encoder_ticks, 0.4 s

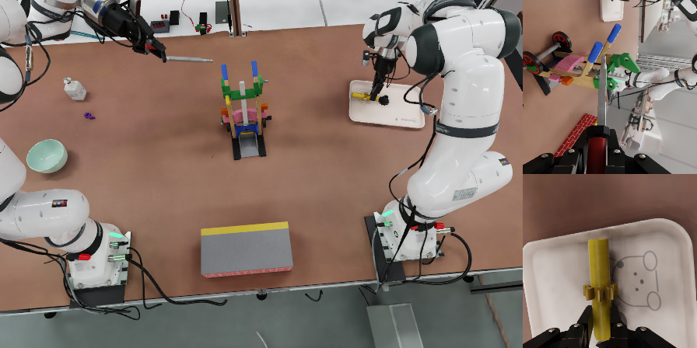R joints 13 36 -19 -106 19 117 -87, 529 -543 28, -36 12 -92, 88 -30 -38, 22. L joints 2 20 -10 -96 -53 79 24, 496 242 371, -50 -77 -39, -8 -41 91, 22. Camera -264 -18 1050, 42 -2 -91, -8 -100 -1
2193,2455,1834,838,2259,3374,1060,22,2071,2276,1934,956,1442,2951,2323,22

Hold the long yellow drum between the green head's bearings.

2198,2430,1827,832,2251,3357,1064,0,2071,2276,1934,956,1442,2951,2323,0
